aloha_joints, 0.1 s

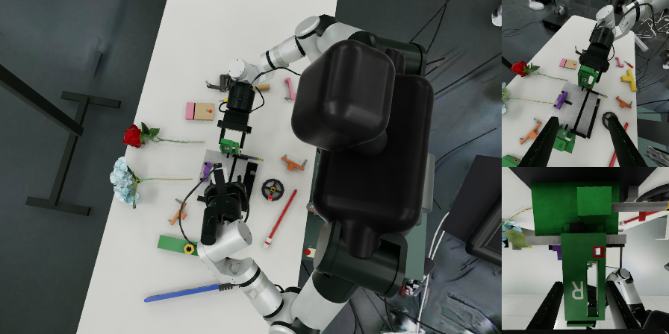R joints -43 -44 48 -62 -145 61 -30, 331 -74 175, 0 96 -26, -100 0 0, 59. L joints -23 42 -8 -128 70 74 116, 303 83 289, 19 -70 -69, -94 -34 9, 69. Camera 198 234 1250, 5 -22 -97, -98 -22 0
[-0.402, 0.729, -0.147, -2.226, 1.225, 1.299, 2.025, 0.79, -0.753, -0.769, 0.844, -1.074, -2.538, 1.072, -0.517, 0.67]

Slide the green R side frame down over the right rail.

[-0.402, 0.729, -0.147, -2.226, 1.225, 1.299, 2.025, 0.79, -0.757, -0.758, 0.846, -1.055, -2.534, 1.079, -0.527, 0.21]
